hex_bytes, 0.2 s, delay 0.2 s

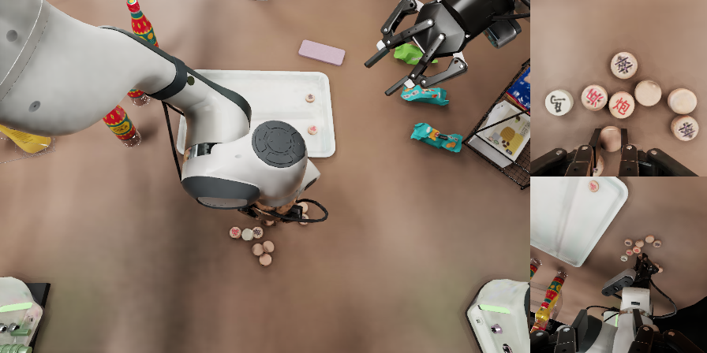R 193 372 343, -64 73 -23, 51 19 -84, 51. L 24 686 199, 0 100 0, 99 0 -12, 24. Camera 700, 2 91 41, 100 -2 0

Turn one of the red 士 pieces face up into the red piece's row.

7C073988287E6F79536DD83B7B26A5740768718FF7
